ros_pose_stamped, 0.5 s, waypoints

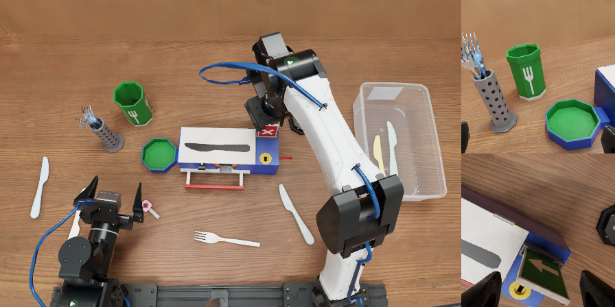R 401 -112 175, 15 9 -99, 44 -90 -1, 56. L 244 226 154, 98 -10 -15, -13 -98 -18, 93. Camera 53 -32 861, 35 1 -94, -1 -100 -1
right_pose: {position: {x: 0.4006, y: -0.1117, z: 0.1748}, orientation: {x: -0.971, y: -0.225, z: -0.082, w: 0.025}}
right_gripper: {position: 0.0560}
left_pose: {position: {x: 0.2442, y: 0.2262, z: 0.1543}, orientation: {x: -0.751, y: 0.107, z: -0.652, w: 0.025}}
left_gripper: {position: 0.0928}

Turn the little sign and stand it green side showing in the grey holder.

right_pose: {position: {x: 0.3899, y: -0.1196, z: 0.1729}, orientation: {x: -0.994, y: 0.000, z: -0.106, w: 0.004}}
right_gripper: {position: 0.0704}
left_pose: {position: {x: 0.2442, y: 0.2262, z: 0.1544}, orientation: {x: -0.750, y: 0.107, z: -0.652, w: 0.025}}
